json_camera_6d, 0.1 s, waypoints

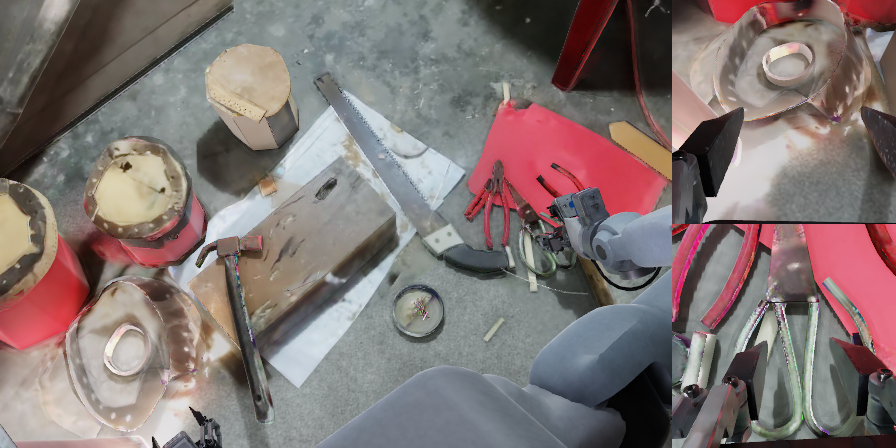R 428 21 1475, -15 -2 99, 92 -37 13, 43. L -271 334 1212, -51 -38 77, 77 -61 21, 74. Camera 1452, 0 -33 -95
{"right": {"position": [0.428, 0.021, 1.475], "rotation": [-0.366, -0.928, -0.074, 0.919, -0.373, 0.132], "gripper": 0.043}, "left": {"position": [-0.271, 0.334, 1.212], "rotation": [-0.388, -0.699, -0.601, 0.767, -0.606, 0.210], "gripper": 0.074}}

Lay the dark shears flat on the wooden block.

{"right": {"position": [0.428, 0.027, 1.504], "rotation": [-0.374, -0.924, -0.075, 0.915, -0.381, 0.134], "gripper": 0.042}, "left": {"position": [-0.271, 0.334, 1.212], "rotation": [-0.388, -0.698, -0.602, 0.767, -0.606, 0.210], "gripper": 0.075}}
